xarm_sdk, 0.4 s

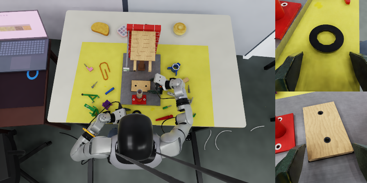R 335 -83 40, 15 82 -55, 97 -22 -5, 63. L 165 30 9, 18 -84 -50, -98 -22 1, 64. Camera -5 0 1024, 30 -1 -96, 0 -100 1
right.set_servo_cartesian([334.7, -82.8, 40.2, -174.3, -56.6, 72.7])
right.set_gripper_position(675)
left.set_servo_cartesian([165.4, 30.1, 9.1, 178.9, -59.8, -76.6])
left.set_gripper_position(678)

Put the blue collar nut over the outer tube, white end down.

right.set_servo_cartesian([353.4, -124.2, 57.1, -174.9, -55.2, 53.1])
right.set_gripper_position(408)
left.set_servo_cartesian([166.0, 27.5, 16.6, 180.4, -60.9, -78.9])
left.set_gripper_position(687)
